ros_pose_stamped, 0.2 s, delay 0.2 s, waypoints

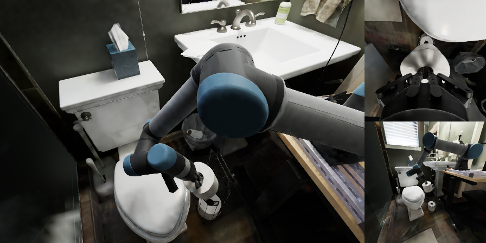R 443 -60 575, -49 -12 -86, 30 -95 -4, 12. Camera 565 273 1275, -11 -68 -72, -99 16 0
pose: {position: {x: 0.4425, y: -0.0599, z: 0.5749}, orientation: {x: 0.953, y: 0.155, z: -0.261, w: 0.019}}
gripper: {position: 0.0117}

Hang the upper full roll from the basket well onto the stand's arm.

pose: {position: {x: 0.4224, y: 0.0041, z: 0.5849}, orientation: {x: 0.881, y: 0.367, z: -0.292, w: 0.055}}
gripper: {position: 0.0401}
